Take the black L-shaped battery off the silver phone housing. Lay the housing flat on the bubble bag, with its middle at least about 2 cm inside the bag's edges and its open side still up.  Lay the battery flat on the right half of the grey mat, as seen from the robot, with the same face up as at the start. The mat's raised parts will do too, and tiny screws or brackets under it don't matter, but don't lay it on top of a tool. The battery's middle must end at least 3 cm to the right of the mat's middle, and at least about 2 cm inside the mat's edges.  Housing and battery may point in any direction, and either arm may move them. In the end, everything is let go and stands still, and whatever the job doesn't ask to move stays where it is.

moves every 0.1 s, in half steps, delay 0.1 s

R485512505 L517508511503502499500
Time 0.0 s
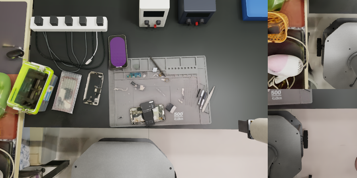C581 R577622245501600503600499500084 L389623240499600501600501501084

R472526506498498499500 L536514522504506498500
R448548512498492499500 L556526535508512498500
R426564517498490499500 L573534546511516497500
R413576519497488501500 L577536546514518497500
R405584521497484501500 L577534546515520498500
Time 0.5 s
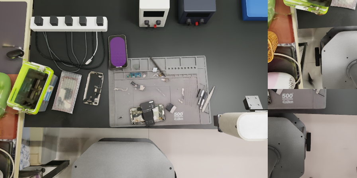C581 R563632249500600503600499505084 L401629249501600509600499493084

R404586518496482500500 L577534546515522498500
R406588519496482500500 L579536547517524496500
R408590518497482498500 L576536548517522496500
R408592516497482498500 L577536546517520496500
R409596514497484501500 L578536544514520497500
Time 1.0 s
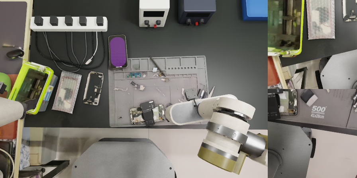C581 R537655255500600502598500519084 L421639263507597525597500474084

R412600513497486501500 L578536544511518497500
R421594510496490500500 L563528535508512498500
R432592507497494498500 L549522524506508499500
R453570504 L529512511
R469548500 L510502499
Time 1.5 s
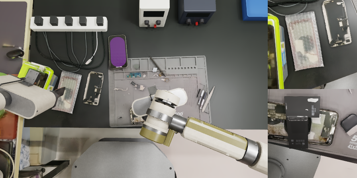C581 R516679260500600500596500528084 L436646273512594532593501463084

R487524499 L504498498
R501508498 L506498499
R503502499 L506498499
L506500499
R504502498
R503502499
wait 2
R501514487500500500488
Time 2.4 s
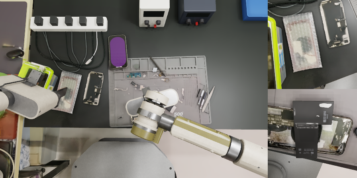C581 R513683260500600500596500528084 L437646273512594532593501463084

R501528475500502500488
R503552464500502500481
R503572457500502500484
R502564466497502501494
R502548482
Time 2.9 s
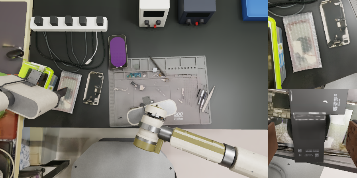C581 R514695252500600500596500527059 L437646273512594532593501463084

R501532494
R501518498
R500508500500500500460
R500502500500500500460
R500500500500500500463
